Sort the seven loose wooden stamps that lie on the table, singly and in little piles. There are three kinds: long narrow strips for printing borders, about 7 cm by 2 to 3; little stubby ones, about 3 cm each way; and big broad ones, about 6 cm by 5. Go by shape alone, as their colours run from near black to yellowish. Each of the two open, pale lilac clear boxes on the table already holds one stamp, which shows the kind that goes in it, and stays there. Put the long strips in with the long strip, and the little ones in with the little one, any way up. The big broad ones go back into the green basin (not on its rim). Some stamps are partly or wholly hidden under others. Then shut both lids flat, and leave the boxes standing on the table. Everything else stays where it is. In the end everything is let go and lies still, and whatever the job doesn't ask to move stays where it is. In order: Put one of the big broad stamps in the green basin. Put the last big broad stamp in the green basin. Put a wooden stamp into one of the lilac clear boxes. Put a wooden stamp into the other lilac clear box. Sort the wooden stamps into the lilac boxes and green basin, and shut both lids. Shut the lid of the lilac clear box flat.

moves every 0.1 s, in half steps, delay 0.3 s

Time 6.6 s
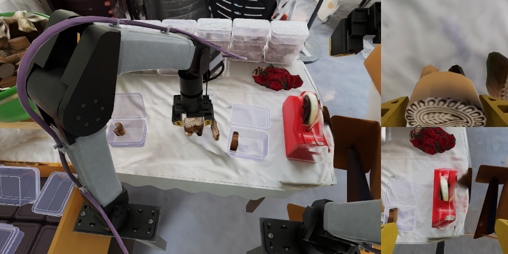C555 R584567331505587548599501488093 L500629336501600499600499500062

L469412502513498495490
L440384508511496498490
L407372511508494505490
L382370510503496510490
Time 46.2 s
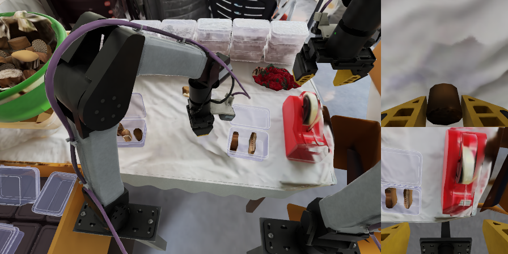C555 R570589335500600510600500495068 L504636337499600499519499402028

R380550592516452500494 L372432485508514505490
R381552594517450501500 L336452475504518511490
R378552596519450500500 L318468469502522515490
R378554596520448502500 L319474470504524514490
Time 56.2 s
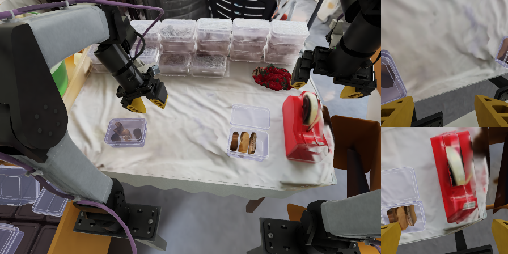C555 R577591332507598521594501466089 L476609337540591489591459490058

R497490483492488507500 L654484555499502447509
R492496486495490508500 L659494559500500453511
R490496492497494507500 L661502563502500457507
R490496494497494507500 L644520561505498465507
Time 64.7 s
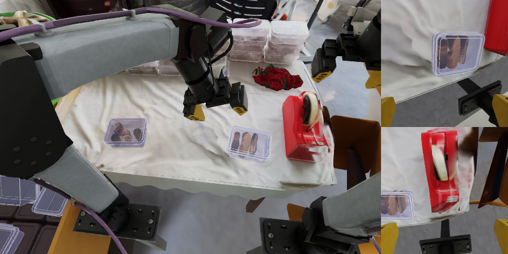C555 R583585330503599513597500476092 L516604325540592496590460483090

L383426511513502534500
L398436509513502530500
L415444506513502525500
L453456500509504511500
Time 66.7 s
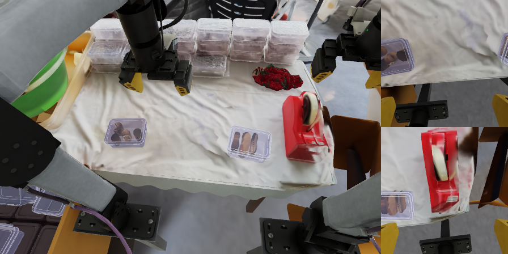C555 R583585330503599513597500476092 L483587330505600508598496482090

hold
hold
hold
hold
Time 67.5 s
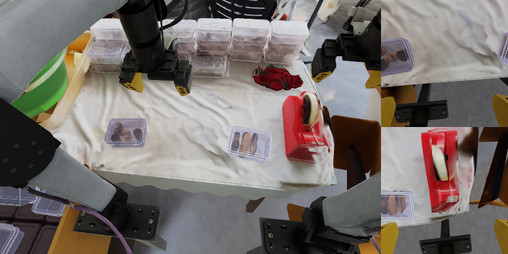C555 R583585330503599513597500476092 L483587330505600508598496482090

hold
hold
hold
hold
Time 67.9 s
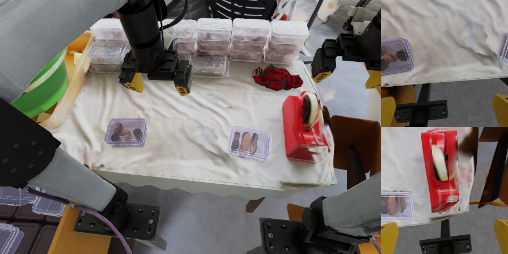C555 R583585330503599513597500476092 L483587330505600508598496482090

done
